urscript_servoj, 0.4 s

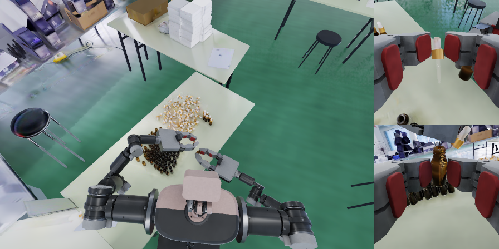R joints -104 68 -140 92 -27 23 -142, 404 -6 124, 44 90 -4, 87 -44 -22, 23. L joints -110 -84 127 -114 -45 67 16, 465 7 168, 28 -84 -47, -94 -35 7, 17. Camera -89 38 1300, 51 3 -86, 8 -100 1
servoj([-1.8085, 1.1948, -2.4500, 1.6062, -0.4628, 0.4079, -2.4742]) # right
rq_move(200) # right
servoj([-1.9172, -1.4619, 2.2210, -1.9935, -0.7799, 1.1780, 0.2807]) # left
rq_move(214) # left

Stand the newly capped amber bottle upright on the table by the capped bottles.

rq_move(201) # right
servoj([-1.7783, -1.4691, 2.0337, -1.8359, -1.3205, 1.0030, 0.9869]) # left
rq_move(215) # left
